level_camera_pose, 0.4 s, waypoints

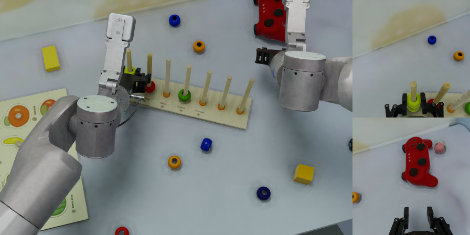R 202 767 488, 6 74 67, 100 0 -8, 33. L -95 782 449, 10 65 75, 99 3 -16, 24. Camera 842, 0 91 41, 100 0 0
R550692372506574567600500492033 L476695362510565575599503484024

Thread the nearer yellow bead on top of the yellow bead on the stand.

R550692372506574567600500492032 L476698362510566575599502484038
